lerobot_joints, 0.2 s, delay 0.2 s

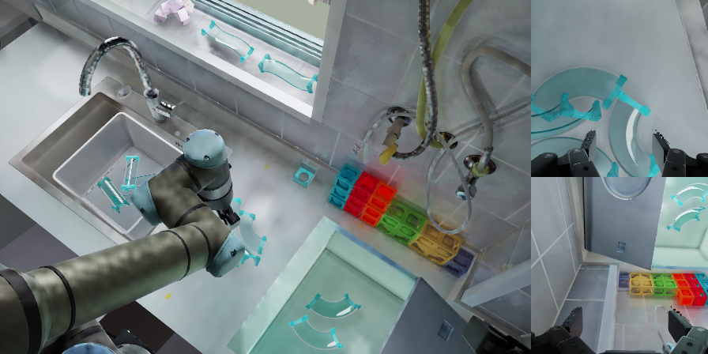R joints 44 -126 109 -96 -71 -42, 377 -285 628, 48 -3 -87, 1 100 -3, 88. L joints 78 -87 131 -135 -91 7, 418 255 252, 0 -1 -100, 31 95 -1, 60. Camera 166 -47 1156, 39 27 -88, 56 -83 0
{"right_j1.pos": 43.9, "right_j2.pos": -126.3, "right_j3.pos": 109.5, "right_j4.pos": -96.5, "right_j5.pos": -71.3, "right_j6.pos": -41.7, "right_grip.pos": 100, "left_j1.pos": 78.2, "left_j2.pos": -87.1, "left_j3.pos": 131.5, "left_j4.pos": -134.8, "left_j5.pos": -90.9, "left_j6.pos": 6.9, "left_grip.pos": 69}

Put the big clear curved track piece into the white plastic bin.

{"right_j1.pos": 43.9, "right_j2.pos": -126.3, "right_j3.pos": 109.5, "right_j4.pos": -96.5, "right_j5.pos": -71.3, "right_j6.pos": -41.7, "right_grip.pos": 100, "left_j1.pos": 78.3, "left_j2.pos": -86.6, "left_j3.pos": 132.0, "left_j4.pos": -135.6, "left_j5.pos": -90.9, "left_j6.pos": 6.9, "left_grip.pos": 69}
